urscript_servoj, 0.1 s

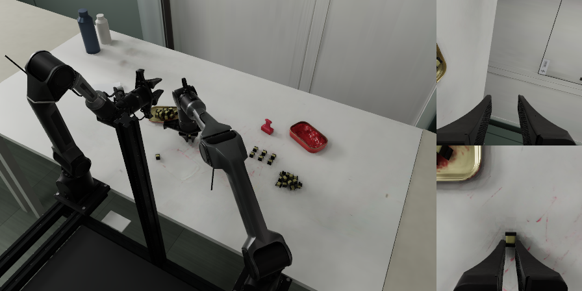R joints 55 147 -131 -6 68 29, 341 133 19, 18 9 -98, 44 -90 -1, 12. L joints -13 88 -17 -12 -57 -100, 367 266 171, 99 -1 -17, 17 18 97, 33. Camera -400 -388 925, 60 33 -72, 49 -87 0
servoj([0.9527, 2.5590, -2.2810, -0.0961, 1.1950, 0.5127]) # right
rq_move(224) # right
servoj([-0.2318, 1.5356, -0.2916, -0.2035, -1.0003, -1.7508]) # left
rq_move(170) # left

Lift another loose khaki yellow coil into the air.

servoj([0.9612, 2.4607, -2.1304, -0.1319, 1.0956, 0.4518]) # right
rq_move(238) # right
rq_move(168) # left
